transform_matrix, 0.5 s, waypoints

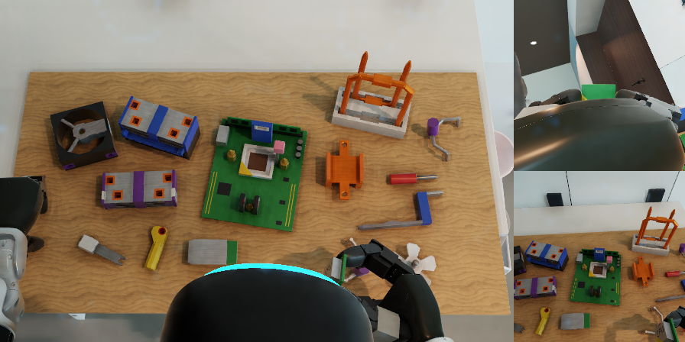R 176 -70 151, 27 84 47, 93 -10 -35, 35, tips -31 62 136, -30 104 127, -56 40 57. L 243 324 20, 3 1 -100, 100 8 3, 33, tips 3 64 132, 5 104 135, 43 42 57. Camera 0 0 859, 38 4 -92, 9 -100 -1
right matrix: 0.248 0.930 0.270 0.176 -0.531 -0.102 0.841 -0.070 0.810 -0.352 0.469 0.151; gripper: 0.035; thumb: -0.031 0.062 0.136; index: -0.030 0.104 0.127; middle: -0.056 0.040 0.057
left matrix: -0.082 0.996 0.026 0.243 0.997 0.082 0.007 0.324 0.005 0.026 -1.000 0.020; gripper: 0.033; thumb: 0.003 0.064 0.132; index: 0.005 0.104 0.135; middle: 0.043 0.042 0.057

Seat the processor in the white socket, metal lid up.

right matrix: 0.225 0.869 0.440 0.191 -0.633 -0.213 0.744 -0.081 0.741 -0.446 0.502 0.159; gripper: 0.000; index: -0.030 0.104 0.128
left matrix: -0.083 0.996 0.025 0.243 0.997 0.083 0.008 0.324 0.006 0.026 -1.000 0.020; gripper: 0.029; thumb: 0.003 0.063 0.132
